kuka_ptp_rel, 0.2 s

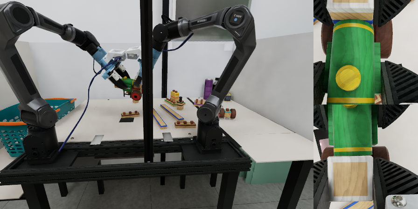R joints 51 71 -59 -5 46 -26, 224 -29 199, 41 43 -81, 91 -26 32, 31. L joints -29 79 -62 -38 57 99, 243 26 188, 12 -63 -77, -91 24 -33, 45. Camera -494 -54 318, 95 -8 -31, -9 -100 0

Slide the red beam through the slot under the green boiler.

R: PTP_REL {A1 -0.24, A2 0.01, A3 0.27, A4 0.40, A5 -0.23, A6 -0.46}
R: GRIP(0.0)
L: PTP_REL {A1 0.04, A2 0.06, A3 0.19, A4 0.02, A5 -0.48, A6 0.22}
L: GRIP(0.0)
